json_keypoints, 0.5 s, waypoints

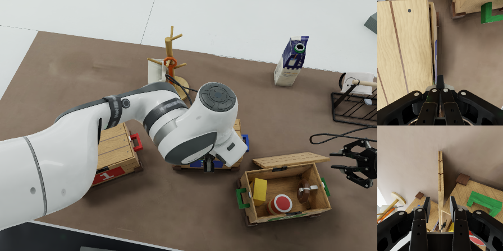R 480 -376 139, 24 61 -76, -83 -27 -48, 34. L 417 0 136, 0 0 -100, -99 -17 0, 0. Camera 147 0 880, 44 9 -89, 19 -98 -1
{"right": {"points": [451.3, -449.4, 229.6, 502.3, -369.1, 151.7, 457.4, -383.7, 125.9]}, "left": {"points": [416.0, -0.2, 256.5, 406.5, -1.7, 136.4, 426.6, 1.7, 136.5]}}

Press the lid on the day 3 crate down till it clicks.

{"right": {"points": [451.6, -449.6, 229.8, 502.7, -369.2, 151.9, 457.5, -383.9, 126.0]}, "left": {"points": [419.4, -4.6, 254.4, 408.9, -5.9, 134.5, 428.9, -2.6, 134.4]}}
